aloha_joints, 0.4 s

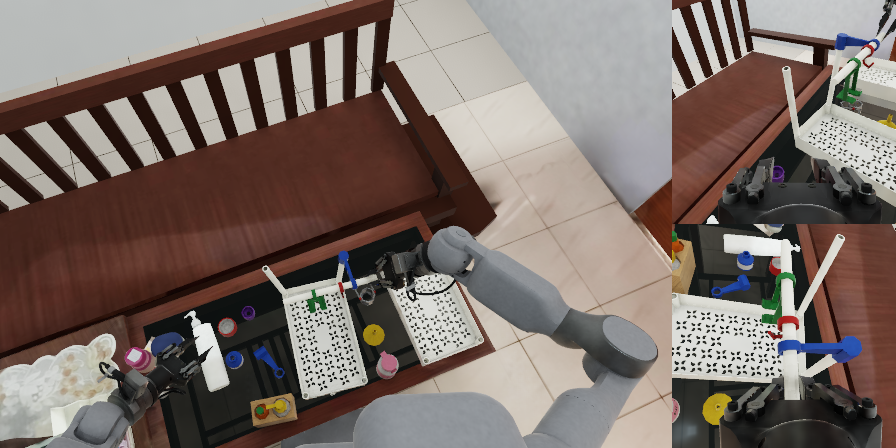R joints 1 44 -46 94 13 -18 -55, 487 -34 276, 10 54 -84, 94 22 25, 15. L joints 1 19 78 -112 -59 -17 20, 333 379 290, 66 -47 -59, -61 -79 -6, 41. Camera 65 52 1461, 44 -1 -90, -3 -100 -1
[0.023, 0.328, 1.365, -1.958, -1.028, -0.291, 0.343, 0.47, 0.019, 0.763, -0.808, 1.646, 0.233, -0.320, -0.957, 0.18]

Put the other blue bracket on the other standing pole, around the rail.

[0.010, 0.249, 1.262, -1.929, -0.806, -0.155, 0.349, 0.45, 0.019, 0.763, -0.808, 1.646, 0.233, -0.320, -0.957, 0.00]
